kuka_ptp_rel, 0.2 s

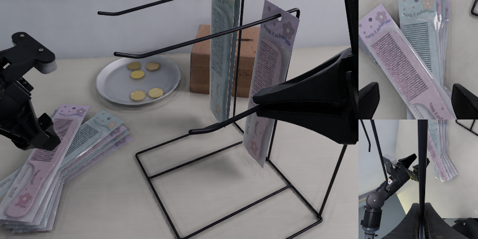R joints 7 51 -38 60 48 29, 197 -105 283, 43 78 -46, -43 -27 -86, 4. L joints -15 94 -57 -6 38 35, 345 203 112, 33 -13 -94, -68 -72 -13, 73. Camera 5 -34 450, 72 3 -69, 0 -100 -4

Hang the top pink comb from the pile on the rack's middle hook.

R: GRIP(0.0)
L: PTP_REL {A1 1.25, A2 2.48, A3 -3.25, A4 -1.81, A5 4.73, A6 2.12}
L: GRIP(74.1)
